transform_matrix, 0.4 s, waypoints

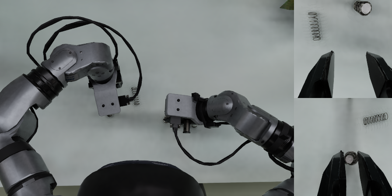R 216 -46 74, 3 67 -74, 100 -6 -1, 16. L 288 104 83, -1 0 -100, -20 98 1, 41. Camera 99 7 718, 24 0 -97, 0 -100 0
right matrix: 0.052 0.998 0.034 0.216 0.743 -0.061 0.666 -0.046 0.667 -0.009 -0.745 0.074; gripper: 0.016
left matrix: -0.980 -0.197 -0.014 0.288 -0.197 0.980 0.003 0.104 0.014 0.006 -1.000 0.083; gripper: 0.041

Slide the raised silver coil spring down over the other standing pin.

right matrix: 0.052 0.998 0.040 0.216 0.744 -0.066 0.665 -0.046 0.666 -0.005 -0.746 0.065; gripper: 0.000
left matrix: -0.980 -0.197 -0.014 0.289 -0.197 0.980 0.004 0.104 0.013 0.007 -1.000 0.083
